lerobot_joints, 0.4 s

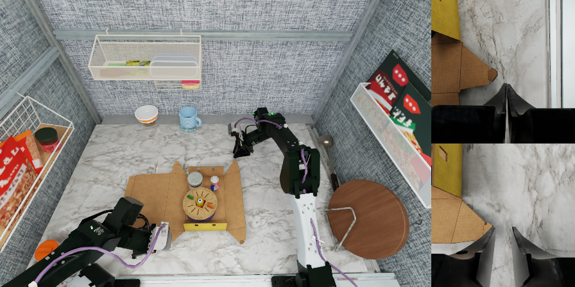R joints 8 147 133 -68 -51 -78, 498 -121 69, -1 79 -61, 100 2 0, 20. L joints -31 50 24 -39 37 54, 113 150 63, -1 -69 -72, -100 5 -4, 0. Camera -76 -17 806, 65 -2 -76, -2 -100 1
{"right_j1.pos": 8.2, "right_j2.pos": 146.7, "right_j3.pos": 133.1, "right_j4.pos": -67.8, "right_j5.pos": -51.1, "right_j6.pos": -78.4, "right_grip.pos": 24, "left_j1.pos": -31.2, "left_j2.pos": 50.2, "left_j3.pos": 24.1, "left_j4.pos": -39.0, "left_j5.pos": 36.5, "left_j6.pos": 54.5, "left_grip.pos": 0}

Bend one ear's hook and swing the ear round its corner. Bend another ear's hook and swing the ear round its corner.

{"right_j1.pos": 8.4, "right_j2.pos": 146.9, "right_j3.pos": 132.6, "right_j4.pos": -66.5, "right_j5.pos": -50.5, "right_j6.pos": -76.8, "right_grip.pos": 0, "left_j1.pos": -32.5, "left_j2.pos": 50.8, "left_j3.pos": 23.1, "left_j4.pos": -36.5, "left_j5.pos": 36.0, "left_j6.pos": 53.0, "left_grip.pos": 0}
